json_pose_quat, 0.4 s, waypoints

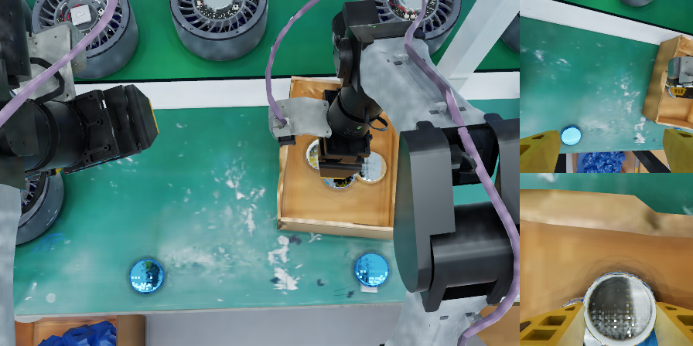R 328 -104 24, -13 21 -97, 99 0 -13, 45. L 272 149 261, 36 -23 -91, 15 -94 30, 69. Camera 52 0 816, 30 -1 -96, -3 -100 0
{"right": {"position": [0.328, -0.104, 0.024], "rotation": [0.122, -0.706, -0.697, -0.028], "gripper": 0.045}, "left": {"position": [0.272, 0.149, 0.261], "rotation": [0.134, 0.971, 0.100, 0.171], "gripper": 0.069}}

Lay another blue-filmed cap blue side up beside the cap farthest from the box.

{"right": {"position": [0.340, -0.097, 0.127], "rotation": [0.117, -0.755, -0.641, -0.071], "gripper": 0.032}, "left": {"position": [0.276, 0.121, 0.245], "rotation": [0.252, 0.939, 0.208, 0.102], "gripper": 0.070}}
